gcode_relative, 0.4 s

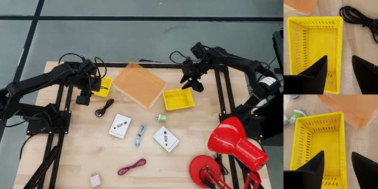R 195 -193 111, -26 56 -79, 97 16 -20, 33. L 149 274 116, 18 -22 -96, -96 15 -22, 32. Camera -306 21 1031, 43 0 -90, 2 -100 1

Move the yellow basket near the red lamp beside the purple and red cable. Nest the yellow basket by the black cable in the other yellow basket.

T1 G91 G1 X6.9 Y0.3 Z-2.0 A-1.8 B-0.1 C0.8 S32.4
T2 G91 G1 X3.6 Y2.0 Z-2.0 A2.5 B0.0 C-0.2 S32.2
